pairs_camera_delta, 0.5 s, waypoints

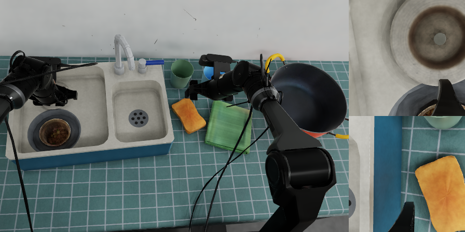R 82 -65 861, -42 12 90, 91 1 42, 87. L -343 -42 827, -15 24 96, 99 3 15, 30. Camera 866, 13 -44 -89

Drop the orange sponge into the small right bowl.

R: position x=-19 y=+68 z=+58 rotation rx=+5.0 ry=+4.1 rz=-24.2 grip=+1 | L: position x=+31 y=+50 z=-37 rotation rx=+7.3 ry=-4.8 rz=-7.7 grip=+1
